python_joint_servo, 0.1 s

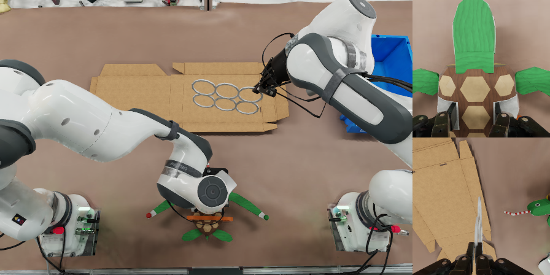R joints -14 -35 50 -137 53 119 112, 331 -134 326, 3 41 -91, -98 20 6, 4. L joints -33 24 -54 -133 36 138 -113, 14 17 73, 0 1 -100, -1 -100 -1, 47. Camera -96 21 1036, 36 0 -93, -1 -100 0
right.servo_j([-0.246, -0.605, 0.865, -2.384, 0.927, 2.085, 1.957])
right.gripper.move(0.004)
left.servo_j([-0.582, 0.419, -0.949, -2.313, 0.627, 2.411, -1.972])
left.gripper.move(0.047)

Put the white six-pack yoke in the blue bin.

right.servo_j([-0.259, -0.649, 0.797, -2.420, 0.927, 2.051, 1.984])
right.gripper.move(0.000)
left.servo_j([-0.505, 0.381, -0.982, -2.370, 0.628, 2.449, -1.868])
left.gripper.move(0.007)
